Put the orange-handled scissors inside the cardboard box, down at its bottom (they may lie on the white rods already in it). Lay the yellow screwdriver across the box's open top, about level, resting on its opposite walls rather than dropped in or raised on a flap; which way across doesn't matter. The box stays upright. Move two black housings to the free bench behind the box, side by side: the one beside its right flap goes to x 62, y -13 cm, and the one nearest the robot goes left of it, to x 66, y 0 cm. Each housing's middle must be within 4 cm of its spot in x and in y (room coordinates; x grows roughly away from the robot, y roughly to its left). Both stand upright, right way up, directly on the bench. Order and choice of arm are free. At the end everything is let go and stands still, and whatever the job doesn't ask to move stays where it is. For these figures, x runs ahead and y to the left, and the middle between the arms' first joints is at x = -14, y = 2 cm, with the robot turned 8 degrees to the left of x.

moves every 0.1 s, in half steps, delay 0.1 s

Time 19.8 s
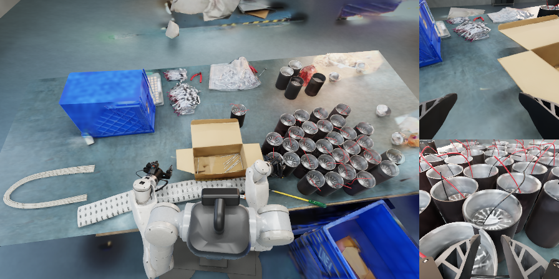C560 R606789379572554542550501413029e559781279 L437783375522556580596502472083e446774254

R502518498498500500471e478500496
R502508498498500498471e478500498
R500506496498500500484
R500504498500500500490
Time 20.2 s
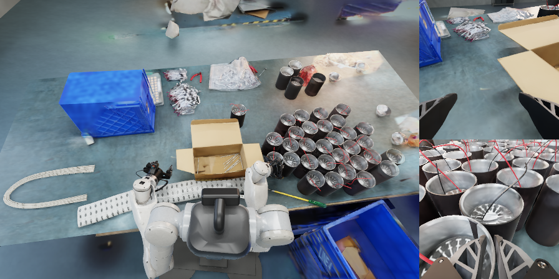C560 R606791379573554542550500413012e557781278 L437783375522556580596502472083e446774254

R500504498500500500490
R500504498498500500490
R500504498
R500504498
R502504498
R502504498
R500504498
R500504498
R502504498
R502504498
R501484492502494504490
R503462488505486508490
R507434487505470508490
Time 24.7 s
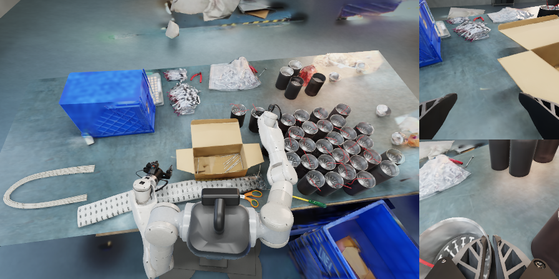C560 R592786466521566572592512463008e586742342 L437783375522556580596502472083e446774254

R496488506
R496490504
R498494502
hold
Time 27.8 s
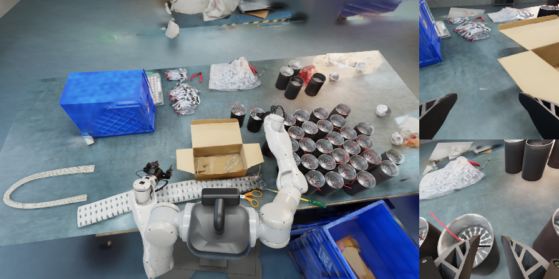C560 R588777453502565576598513487030e602743329 L437783375522556580596502472083e446774254

R467478382493438484500
R469486378493440482500
R469488376495440482500
R470496372493448484500
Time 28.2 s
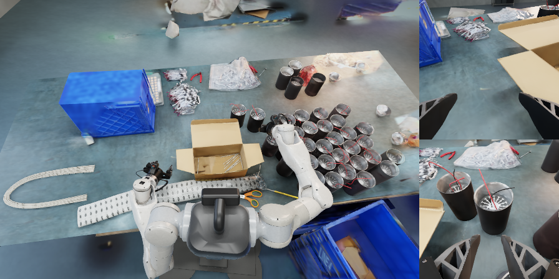C560 R581774429476570568595502531030e620735312 L437783375522556580596502472083e446774254

R472500372491456489500
R470504372491460491500
R474508372491462491500
R474512370489462491500
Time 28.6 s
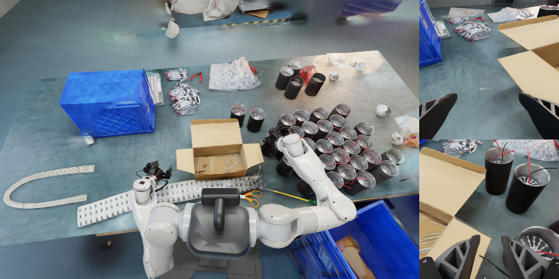C560 R576774403463575554582499557030e629721297 L437783375522556580596502472083e446774254

R474516370489464491500
R472524372491464493500
R472532370489462493500
R473548376489466493500
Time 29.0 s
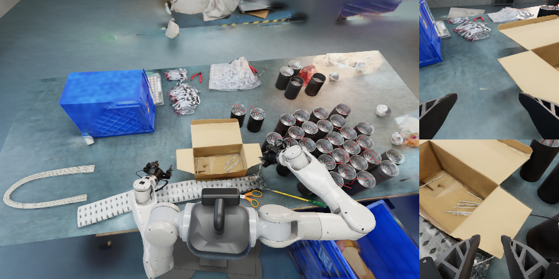C560 R571778377455581538564499577030e632706285 L437783375522556580596502472083e446774254

R471556382491472493500
R468574388494478494500e493452488
R466582396496484494500e494470502
R467596400492486495500
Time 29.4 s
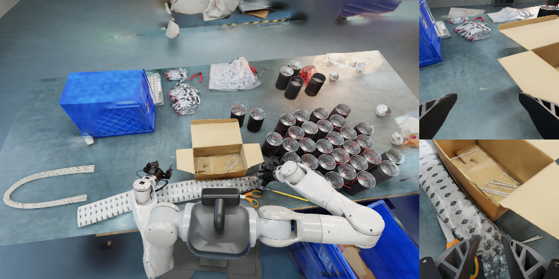C560 R566791356455584529551498586030e631698281 L437783375522556580596502472083e446774254

R463598408494486496500
R466590422496488498500
R469580428494490500500
R478558449496494500500
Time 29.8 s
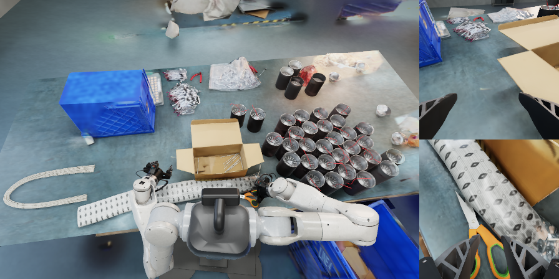C560 R560809341455586523543499590030e632702284 L437783375522556580596502472083e446774254

R488540467498496498500
R495518486
R498506494
hold
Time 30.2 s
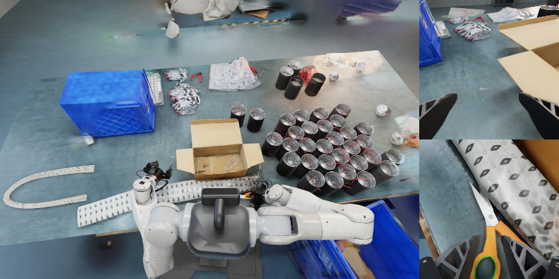C560 R558814337455587521542500591030e632707285 L437783375522556580596502472083e446774254

hold
R502514500
R504528500
R504534498
R502532498498498502500
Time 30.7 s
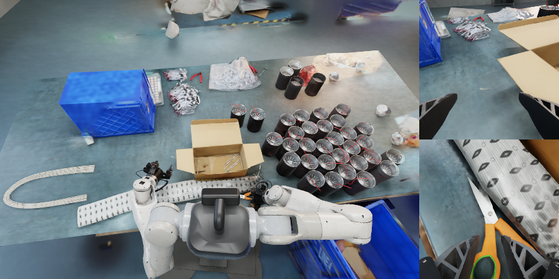C560 R559819337455587521541499591030e632710285 L437783375522556580596502472083e446774254

R500526498
R500524498
R498512498500500500470
R500504498500500500470
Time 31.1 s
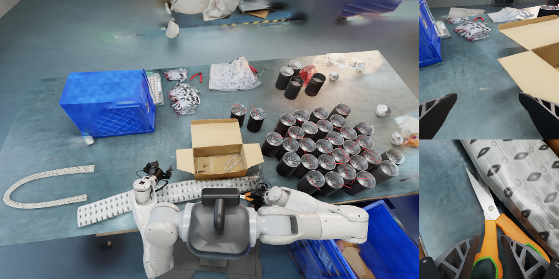C560 R559823336454587520541500591019e632713286 L437783375522556580596502472083e446774254

R500500500500500500482
R498500500500500500482
R498500500500500500482
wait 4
R499484490
R501466480
R483434489500490500490
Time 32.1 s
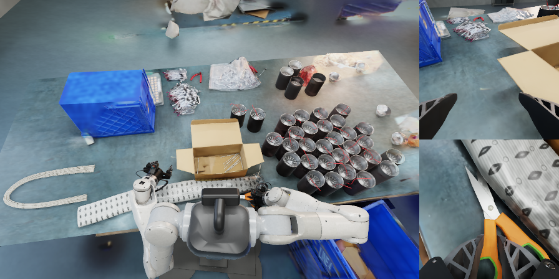C560 R560820335455587520541500591019e632710285 L437783375522556580596502472083e446774254

R464410505500480500490
R452386526504476502490
R450378532504474500490
R444384552504474500490
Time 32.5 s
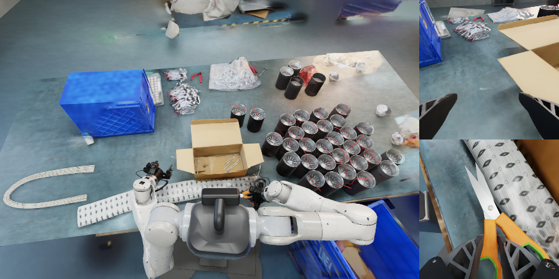C560 R553801335454588511527502596019e632707286 L437783375522556580596502472083e446774254

R437394571504476502490
R433420597506480504490
R436440615506486506490
R431462619504488506490
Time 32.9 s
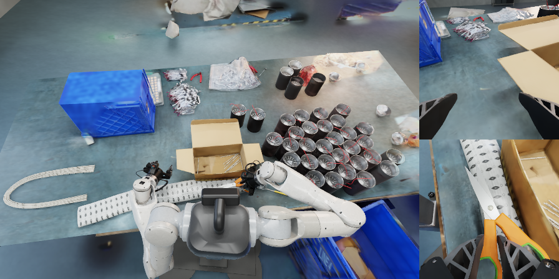C560 R540786351452588504511502599019e628724297 L437783375522556580596502472083e446774254

R431476619504488504490e429592622
R424496612502488504490e420564618
R426508610502488502490
R433518593500488500490
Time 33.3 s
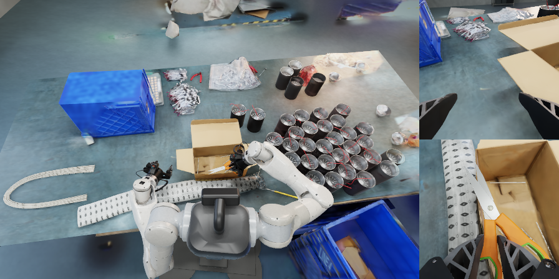C560 R526785373450587501502500600019e614740318 L437783375522556580596502472083e446774254

R440520583500490500490
R458516559500494500490
R473510540
R490502521
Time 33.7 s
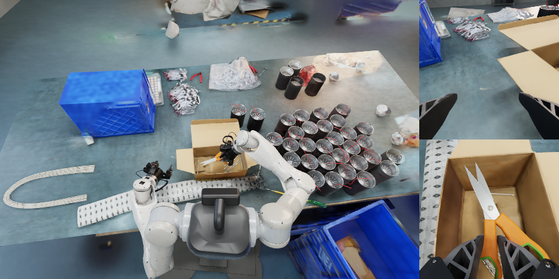C560 R516789386450587499498500600019e603742331 L437783375522556580596502472083e446774254

R496498506
R498496502
R498496502
R500496502
R500496502
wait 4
R502522502
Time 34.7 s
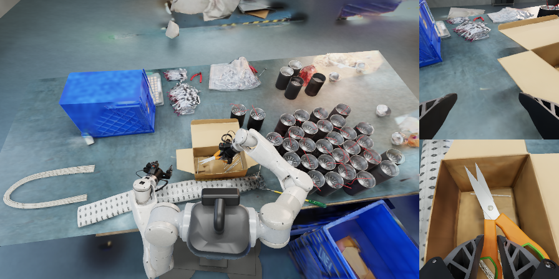C560 R516789387450587499498500600019e601743332 L437783375522556580596502472083e446774254

R504544506
R506586504
R506614502
R506614496
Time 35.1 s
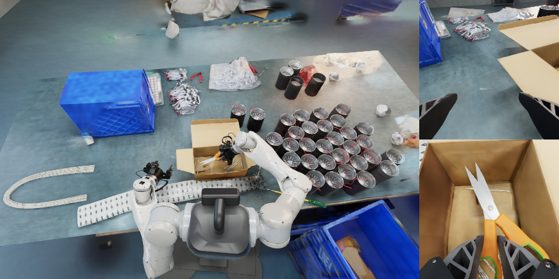C560 R517803389450586500497499600019e600746330 L437783375522556580596502472083e446774254

R502598494
R500566496
R500546494
R500534498
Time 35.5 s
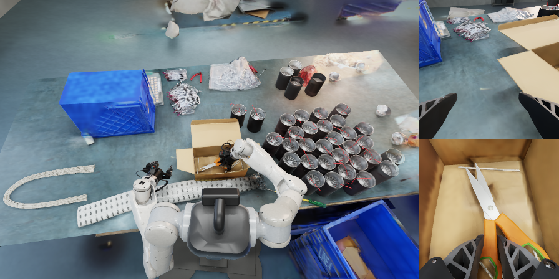C560 R517817389450587499497500600019e597751328 L437783375522556580596502472083e446774254

R500532496
R500520496500498500514
R500508496500498500512
R500502498500500500510
